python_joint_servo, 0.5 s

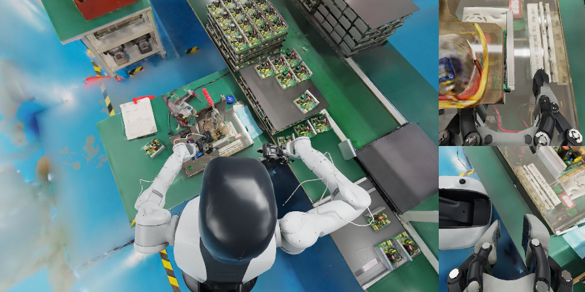R joints -14 -22 -4 -89 -53 -56 -10, 376 -202 223, -1 81 -59, 100 1 0, 31. L joints 66 -68 -57 -74 72 -36 -16, 470 61 115, 42 -73 -54, -87 -50 0, 61. Camera 77 23 1299, 31 0 -95, 3 -100 1
right.servo_j([-0.252, -0.392, -0.077, -1.553, -0.924, -0.977, -0.182])
right.gripper.move(0.031)
left.servo_j([1.145, -1.193, -0.995, -1.300, 1.248, -0.634, -0.284])
left.gripper.move(0.061)

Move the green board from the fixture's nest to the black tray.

right.gripper.move(0.032)
left.servo_j([1.131, -1.212, -0.987, -1.281, 1.257, -0.628, -0.280])
left.gripper.move(0.060)
